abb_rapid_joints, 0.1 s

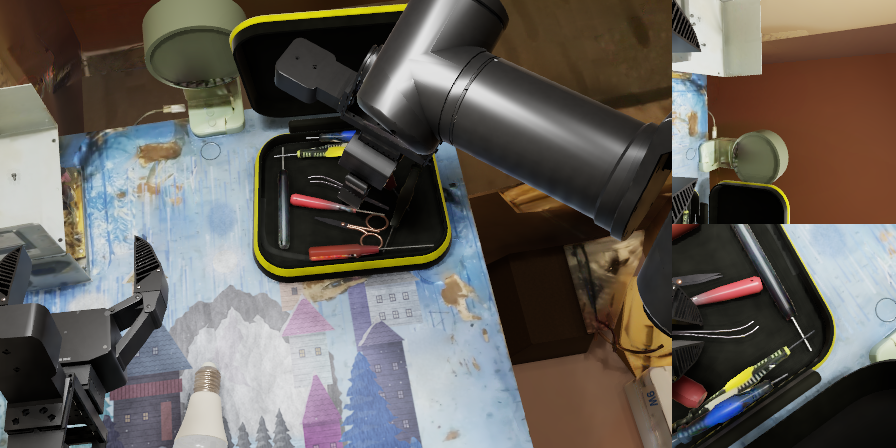R joints -67 -3 73 -42 -37 68 29, 548 -52 29, 8 18 -98, 73 -68 -7, 13. L joints 19 9 3 -136 8 38 -5, 477 222 216, 95 -15 -27, -15 -99 0, 94. Camera 161 74 863, 39 -10 -92, -25 -97 0
T_ROB_R: MoveAbsJ [-67.5,-2.5,72.8,-41.8,-36.9,67.8,28.6], vmax, fine, tool0;
T_ROB_R: g_MoveTo 13.1;
T_ROB_L: MoveAbsJ [19.1,9.2,3.0,-136.2,7.9,38.1,-4.6], vmax, fine, tool0;
T_ROB_L: g_MoveTo 94.4;

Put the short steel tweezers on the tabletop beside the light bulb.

T_ROB_R: g_MoveTo 14.0;
